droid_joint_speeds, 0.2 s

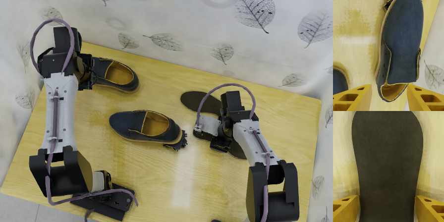R joints 24 108 65 -44 -7 -67, 297 -75 13, -1 13 -99, 100 3 0, 56. L joints 26 88 80 -63 1 -80, 307 375 187, 30 13 -95, 91 25 32, 35. Camera 29 23 1051, 27 9 -96, 32 -95 0

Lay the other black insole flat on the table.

[0.00, -0.01, 0.00, 0.03, 0.02, 0.00, 0.51, 0.00, 0.00, 0.00, 0.00, 0.00, 0.00, 0.62]
